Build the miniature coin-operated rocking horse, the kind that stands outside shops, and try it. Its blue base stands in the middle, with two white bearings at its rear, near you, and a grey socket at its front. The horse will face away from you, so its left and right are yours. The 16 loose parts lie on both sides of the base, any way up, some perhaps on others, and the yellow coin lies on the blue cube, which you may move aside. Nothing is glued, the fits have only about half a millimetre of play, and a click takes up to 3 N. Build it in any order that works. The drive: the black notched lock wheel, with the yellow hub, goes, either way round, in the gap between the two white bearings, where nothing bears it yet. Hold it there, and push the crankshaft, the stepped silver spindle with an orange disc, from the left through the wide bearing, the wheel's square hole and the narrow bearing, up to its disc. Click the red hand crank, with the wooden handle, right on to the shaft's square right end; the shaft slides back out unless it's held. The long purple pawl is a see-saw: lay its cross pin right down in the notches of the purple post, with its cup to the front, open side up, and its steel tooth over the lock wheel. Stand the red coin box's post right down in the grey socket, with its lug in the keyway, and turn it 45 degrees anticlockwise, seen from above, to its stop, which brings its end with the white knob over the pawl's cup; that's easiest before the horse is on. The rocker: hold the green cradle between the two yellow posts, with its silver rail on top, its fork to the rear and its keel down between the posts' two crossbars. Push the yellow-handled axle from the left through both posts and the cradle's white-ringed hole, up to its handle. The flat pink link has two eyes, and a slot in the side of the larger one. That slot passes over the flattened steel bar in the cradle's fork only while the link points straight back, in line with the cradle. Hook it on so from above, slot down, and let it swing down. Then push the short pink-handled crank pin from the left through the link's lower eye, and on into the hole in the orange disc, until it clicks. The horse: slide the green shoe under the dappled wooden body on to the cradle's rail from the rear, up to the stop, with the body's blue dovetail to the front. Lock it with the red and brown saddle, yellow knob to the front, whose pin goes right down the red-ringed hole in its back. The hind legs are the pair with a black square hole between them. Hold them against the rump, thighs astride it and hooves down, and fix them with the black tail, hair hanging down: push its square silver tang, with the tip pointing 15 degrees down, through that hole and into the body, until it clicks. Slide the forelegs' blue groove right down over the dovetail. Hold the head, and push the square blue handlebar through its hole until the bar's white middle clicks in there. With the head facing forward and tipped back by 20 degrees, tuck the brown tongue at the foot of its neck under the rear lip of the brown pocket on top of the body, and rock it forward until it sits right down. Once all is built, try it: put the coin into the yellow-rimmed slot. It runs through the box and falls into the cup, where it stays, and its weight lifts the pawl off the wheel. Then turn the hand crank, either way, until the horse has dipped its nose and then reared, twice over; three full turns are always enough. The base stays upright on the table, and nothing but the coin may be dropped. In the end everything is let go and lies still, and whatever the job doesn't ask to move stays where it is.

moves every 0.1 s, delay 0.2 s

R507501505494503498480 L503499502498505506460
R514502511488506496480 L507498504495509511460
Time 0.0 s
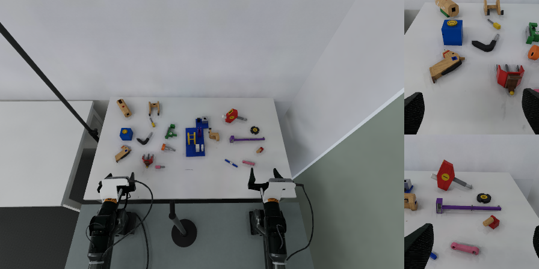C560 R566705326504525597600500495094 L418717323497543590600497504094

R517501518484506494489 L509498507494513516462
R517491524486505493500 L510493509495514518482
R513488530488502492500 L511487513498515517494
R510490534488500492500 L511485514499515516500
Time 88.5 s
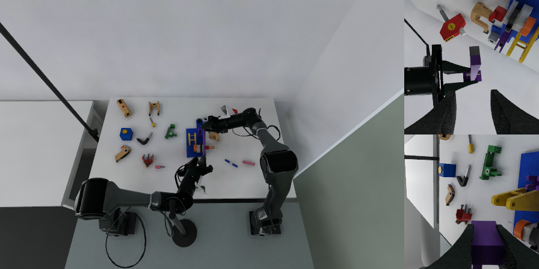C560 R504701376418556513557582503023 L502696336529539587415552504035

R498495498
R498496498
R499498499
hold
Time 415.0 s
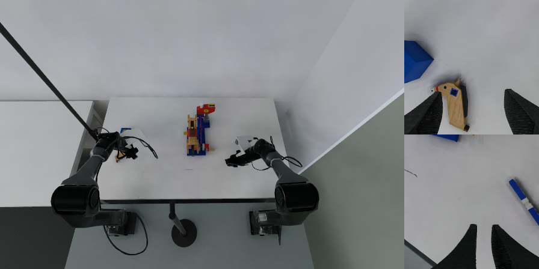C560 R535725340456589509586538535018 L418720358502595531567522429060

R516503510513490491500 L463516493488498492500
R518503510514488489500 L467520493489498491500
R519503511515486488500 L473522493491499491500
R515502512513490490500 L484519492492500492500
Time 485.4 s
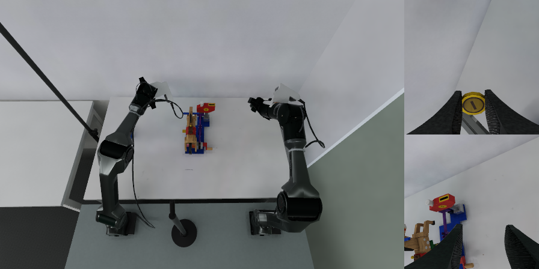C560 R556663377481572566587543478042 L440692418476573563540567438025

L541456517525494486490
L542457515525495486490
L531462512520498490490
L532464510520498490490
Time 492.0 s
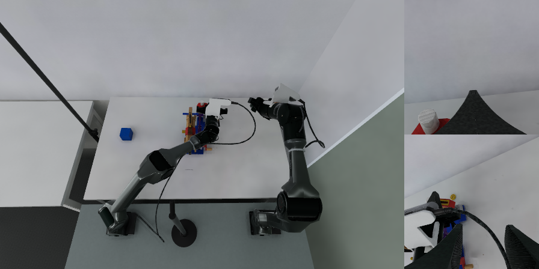C560 R556663377481572566587543478042 L518700414506523597600501494000

L519474497499510490500
L515469497498511490500
L508461495497514491500
L502450494497516491500
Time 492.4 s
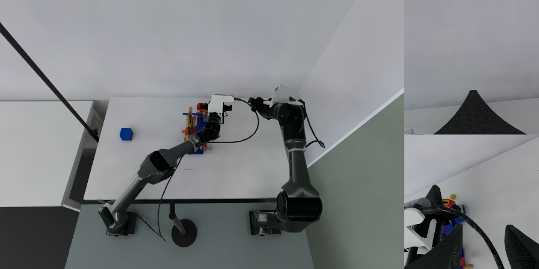C560 R556663377481572566587543478042 L525694413516522596599492485000

L491440492500519492500
L485436489502521493500
L479439489507522496500
L474443489511522499500
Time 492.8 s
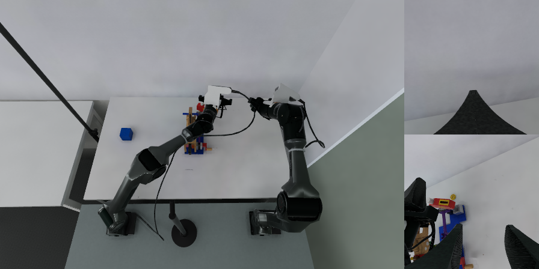C560 R556663377481572566587543478042 L522676411533522592594485470000

L471456490512521504500
L470467491512520507500
L472482490511518510500
L473492490510517511500
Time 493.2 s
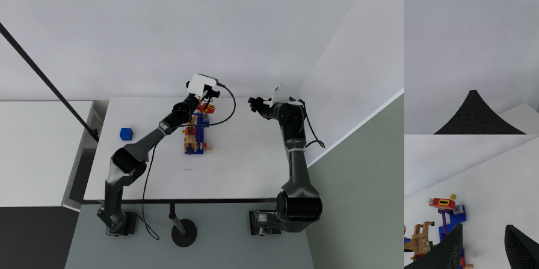C560 R556663377481572566587543478042 L511660410551512585586495449000

L475505491509517512500
L476512492507517511500
L477521492506517511500
L478527492505517510500
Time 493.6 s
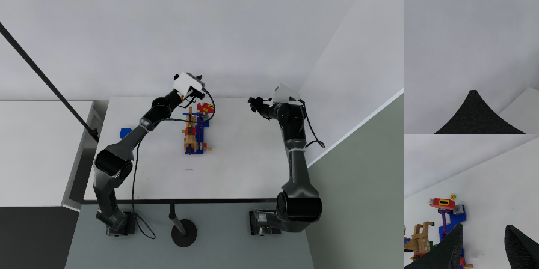C560 R556663377481572566587543478042 L500660408563513577574519436000

L479531493504517508500
L480533494503517506500
L485525496501514501500
L486528497499513499500
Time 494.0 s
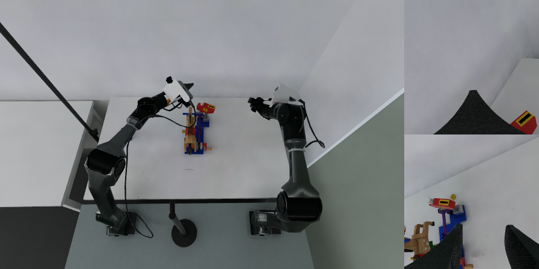C560 R556663377481572566587543478042 L491670406573520565555538426000

L486534497497512498500
L486532498496511497500
L487534498495510495500
L487535498495510494500
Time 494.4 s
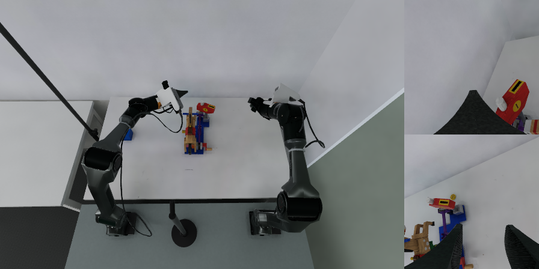C560 R556663377481572566587543478042 L485679404580526555539546421000

L487538497494510493500
L491526499494507491500
L494525499493505490500
L496528498492505490500
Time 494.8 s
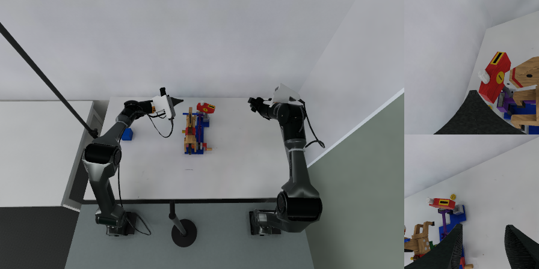C560 R556663377481572566587543478042 L479692402584532544526548416000

L495535498491506490500
L496527499491504489500
L498527499490502489500
L501529499489502489500
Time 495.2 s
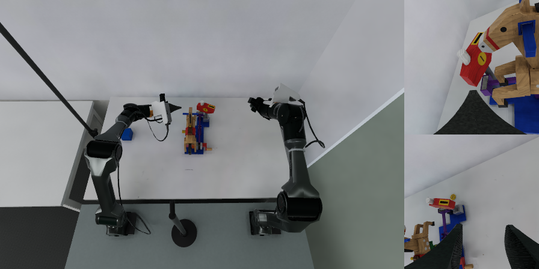C560 R556663377481572566587543478042 L477704401585537537518545413000

L502531498488502489500
L504534497487502490500
L506534496487501490500
L507528496489501489500
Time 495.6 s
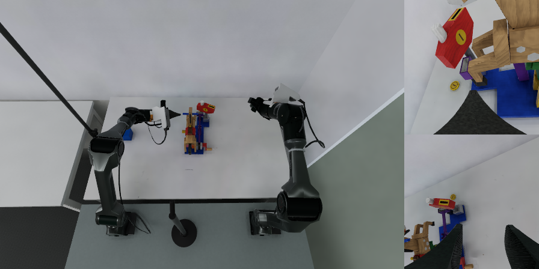C560 R556663377481572566587543478042 L475716399586542530512539409000

L512528495489500488500
L515526493489500488500
L517523493490500488500
L516513494491499488500
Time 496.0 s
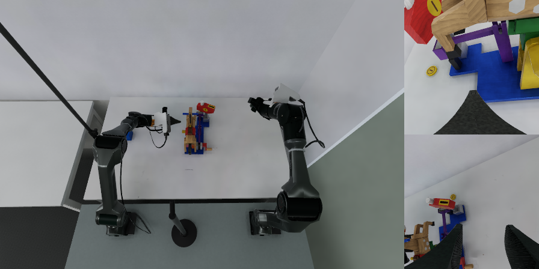C560 R556663377481572566587543478042 L475729397585546524509533406000

L519507495492498487500
L520503496493497487500
L521502496494496487500
L520501497494496487500
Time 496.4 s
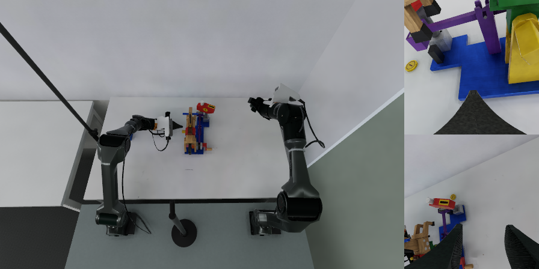C560 R556663377481572566587543478042 L478735395586548520505530405000

L518500498493495487500
L514498500493495487500
L514497499493495487500
L514497499493495488500
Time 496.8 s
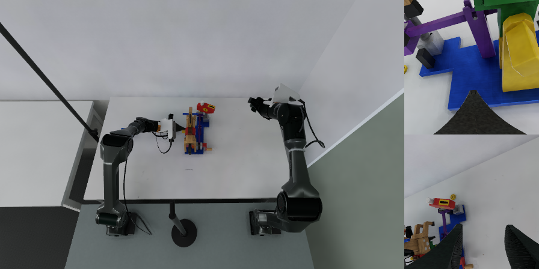C560 R556663377481572566587543478042 L481737393586548519505530405000

L516497499494495488500
L516497499494495488500
L513496499493495487500
L510495500493495487500
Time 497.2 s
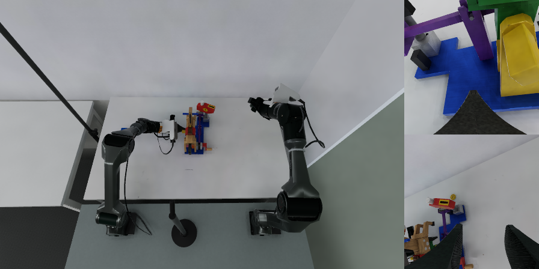C560 R556663377481572566587543478042 L483738393586548519505530405000

L509494500493495487500
L509493501493495487500
L509493500493495487500
L508493500493495487500
